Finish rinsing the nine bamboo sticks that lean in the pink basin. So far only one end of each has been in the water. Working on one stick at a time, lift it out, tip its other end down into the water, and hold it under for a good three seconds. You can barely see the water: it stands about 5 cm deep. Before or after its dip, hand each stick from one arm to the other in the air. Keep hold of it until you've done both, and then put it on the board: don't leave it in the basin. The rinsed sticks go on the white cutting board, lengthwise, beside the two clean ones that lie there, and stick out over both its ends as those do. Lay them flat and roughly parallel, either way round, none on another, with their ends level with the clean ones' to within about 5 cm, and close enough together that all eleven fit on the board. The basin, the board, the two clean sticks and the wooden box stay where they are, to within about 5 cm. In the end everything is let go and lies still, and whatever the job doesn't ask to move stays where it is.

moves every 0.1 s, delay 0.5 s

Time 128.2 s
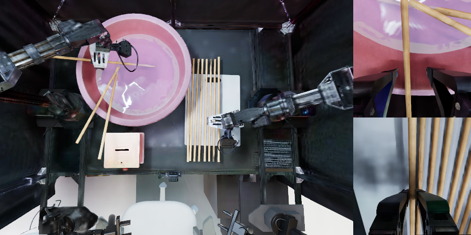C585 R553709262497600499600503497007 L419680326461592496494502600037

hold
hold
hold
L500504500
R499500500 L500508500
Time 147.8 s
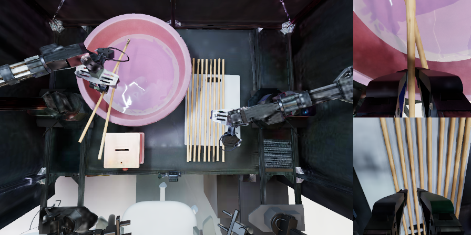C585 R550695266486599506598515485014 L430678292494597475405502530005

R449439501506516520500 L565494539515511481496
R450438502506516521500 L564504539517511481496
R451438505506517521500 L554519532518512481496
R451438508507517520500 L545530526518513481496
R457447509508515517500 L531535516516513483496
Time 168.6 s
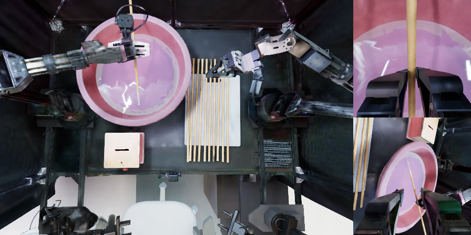C585 R528640295427565479563576517036 L459679337501588548400500502005

L552479466491491479496
L557491459494494479496
L560496456496497478496
R492508498 L561501457496500478496
R483515496 L559506459495501478496
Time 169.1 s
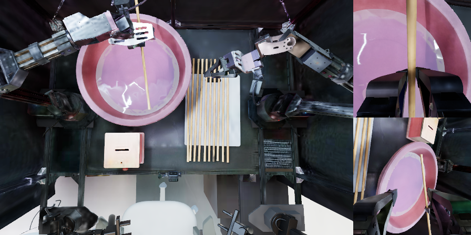C585 R528640295427565479563576517050 L474656331523594526404526493005

R476523492 L552509464495502481496
R473530489 L545509468495502483496
R474530489 L535509476496502487496
R476528489 L527508482497501490496
R482522490 L516508490498501495496
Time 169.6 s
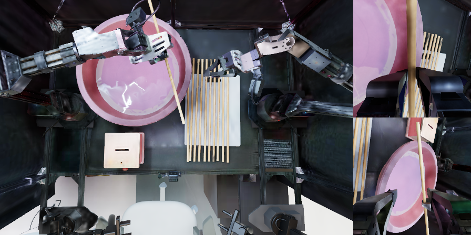C585 R526641295426565480562576517050 L496652315549584523417553484005

R487518492 L508507496
R493512494 L503508499
R498508494 L502507500
R501505494 L501508500
R501504494 L501505499
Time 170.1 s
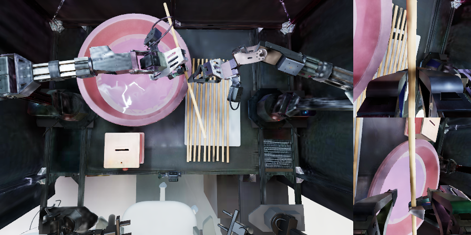C585 R515650293426565480563576517050 L512653304567572519431570482005

R502504495 L500503500
R502504495
R501503496
R501501497
hold
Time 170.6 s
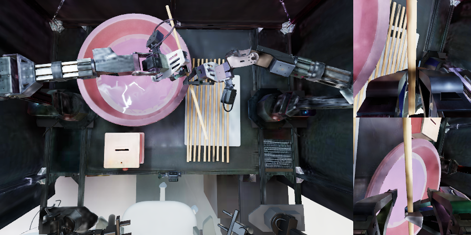C585 R512653292426565480563576516050 L514654303568571518431570481005

hold
R500500500501500500460
R500499500501500500460
R500499501501500501464
R500500500500501500483
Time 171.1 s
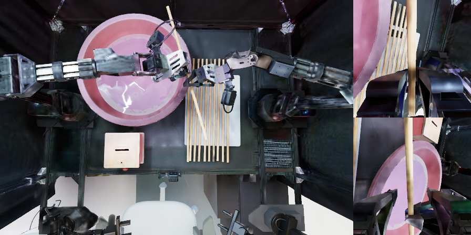C585 R512654291427565479563576517050 L514655303568571517431570482005

R499497501500501501494
R499497500500501501494
R499498501500500501494
R499498501
R500498501
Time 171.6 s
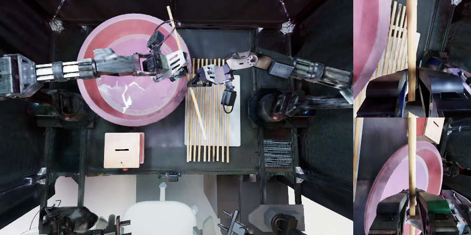C585 R513655291427566480563575517007 L514655303568571517431570482005

R500498501
R500498500
hold
R500498501
R500498501
R499498500
L501500500500500500532
L501500500500500500532
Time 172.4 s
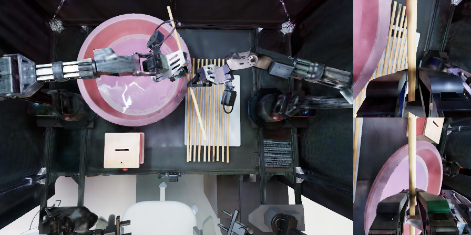C585 R513655291427565480563576517007 L514655303568571517431570482005

L500500500500500500523
R500503500 L500499500500500500505
R500504500 L500498501
R500503500
R500503500
R500503500 L493492498
R500502500 L486484496
R511511495500502495494 L475472493
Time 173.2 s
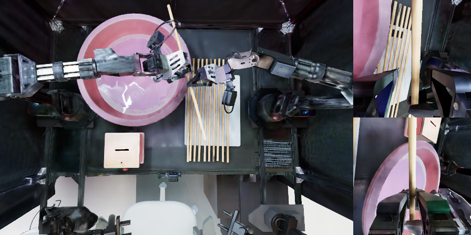C585 R513653291426564480562577517007 L514655303568571517431570482035

R521519489501504491494 L465465491
R538532480503505485494 L459464489
R549542474504505480494 L457466489500499500500
R556546472505505478494 L455471489
R558549472505505477494 L454476490
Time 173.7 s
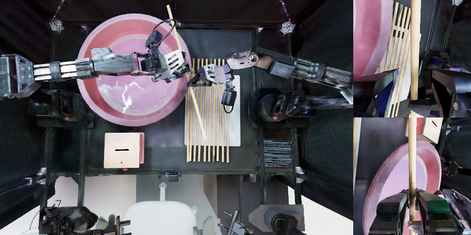C585 R513655291427566481564575516007 L510651303567572518430569482035

R559548473505506477494 L452478491
R560548474505506476494 L451481492
R561548474504505476494 L458485494
R561549475504504475493 L465490495500501500500
R559551476503504476493 L480497497
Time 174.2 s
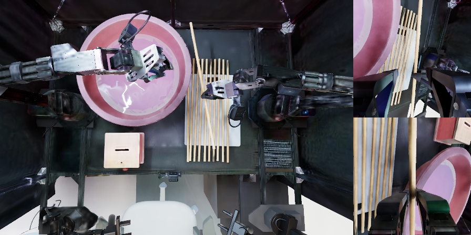C585 R533671281447584490584554510007 L492637298568571518431570481035

R557553476502504476493 L491502498
R547553482502503480493 L498506499
R537551487501502484493 L499506500
R524542493501501490493 L500505500
R515532497501500495493 L500505500
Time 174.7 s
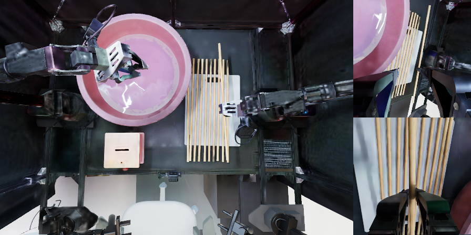C585 R557690269478598497598522501007 L476629295569570518432571481035

R509519500501499497493 L500504500
R507510501 L500503500
R507506502
R507505502
R507505502
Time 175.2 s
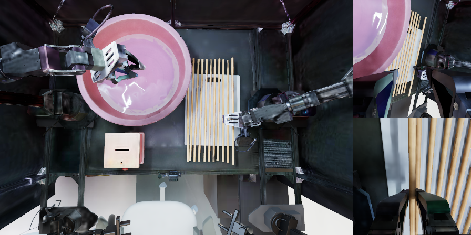C585 R570707263497600499600503497007 L475629295569570517432571482035

R506504502
R505503501
R503502501
R502501500
hold
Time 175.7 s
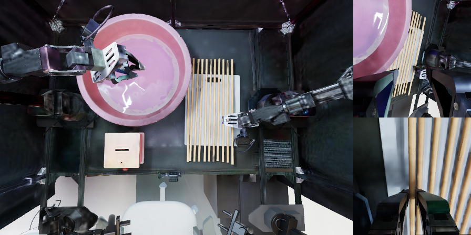C585 R570710263498600499600502497007 L475630295569571517432571482035

hold
hold
R499500500
R498500501
R497501501
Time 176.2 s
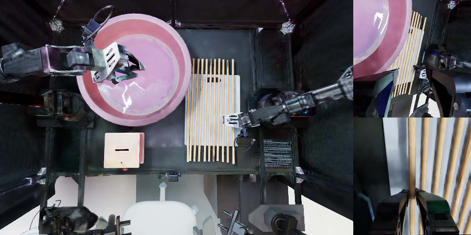C585 R572711263499600499600500497007 L475630295568571517431570482035

R497502500
R497503500
R497504500
R498505501
R499505501
R500504501
R500502501
hold
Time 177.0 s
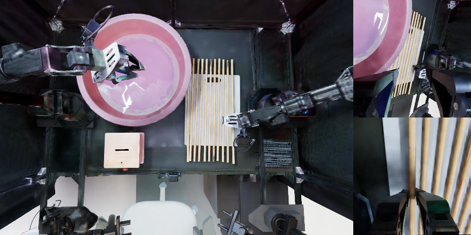C585 R571712263500600499600500498007 L475630295568571517431570482035

hold
hold
R500499501500501500514
R500498501500501500507
R500495501
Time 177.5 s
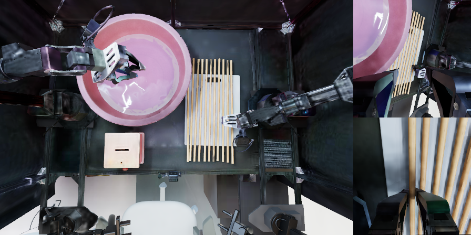C585 R571714263499600499600501498007 L475630295568571517431570482035

R499493501
R498487500
R497483500
R495467500
R495455499
R495439499
